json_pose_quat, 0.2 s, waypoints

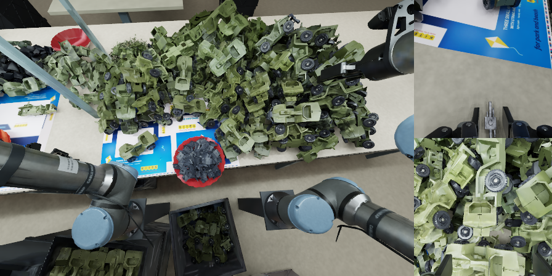R 381 -404 415, 46 -2 -89, 1 -100 2, 88. L 259 623 24, 7 -66 -75, -96 -25 13, 29. Camera 70 2 759, 37 -4 -93, -6 -100 2
{"right": {"position": [0.381, -0.404, 0.415], "rotation": [0.010, 0.971, 0.005, 0.238], "gripper": 0.088}, "left": {"position": [0.259, 0.623, 0.024], "rotation": [0.262, 0.755, -0.552, 0.238], "gripper": 0.029}}

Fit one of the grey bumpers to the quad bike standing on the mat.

{"left": {"position": [0.259, 0.623, 0.031], "rotation": [0.262, 0.755, -0.553, 0.237], "gripper": 0.030}}
